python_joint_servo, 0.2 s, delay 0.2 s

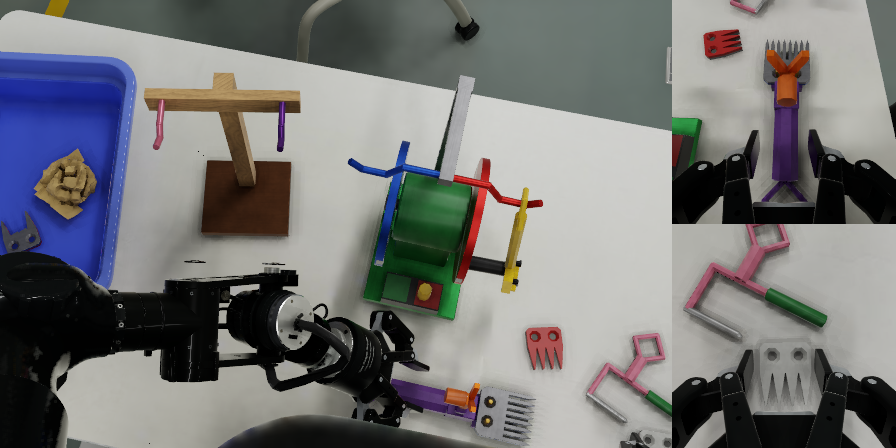R joints 28 -44 -12 79 97 16 22, 269 -334 12, 50 4 -87, 7 -100 -1, 58. L joints -45 9 -2 -74 -30 16 22, 255 -23 62, 4 -65 -76, -100 -5 0, 48. Camera 78 32 1034, 35 9 -93, 25 -97 0
right.servo_j([0.496, -0.760, -0.205, 1.370, 1.687, 0.284, 0.377])
right.gripper.move(0.058)
left.servo_j([-0.794, 0.163, -0.028, -1.284, -0.527, 0.281, 0.389])
left.gripper.move(0.048)

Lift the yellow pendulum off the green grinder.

right.servo_j([0.501, -0.788, -0.209, 1.418, 1.682, 0.289, 0.401])
right.gripper.move(0.061)
